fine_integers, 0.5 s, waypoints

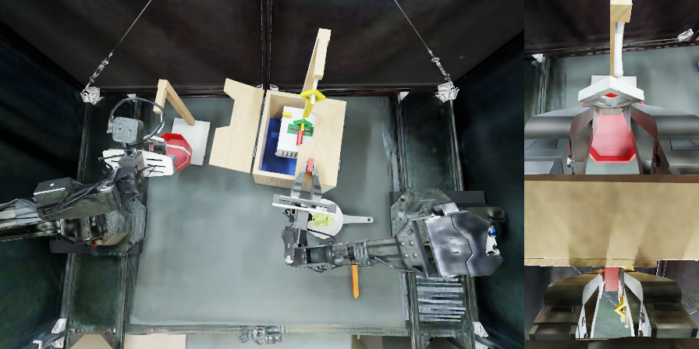R 133 -105 213, 99 -17 0, 17 99 -1, 12. L 192 271 216, 70 -9 -71, -12 -99 1, 20. Camera -1 1 881, 17 2 -98, 0 -100 -2
13256,-10548,21281,1232,15673,-1448,1198,19212,27096,21605,28544,-1611,11669,1985

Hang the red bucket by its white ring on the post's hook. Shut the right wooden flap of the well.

13256,-10549,21282,1246,15670,-1431,466,21623,26068,21253,28307,-2202,11731,1296
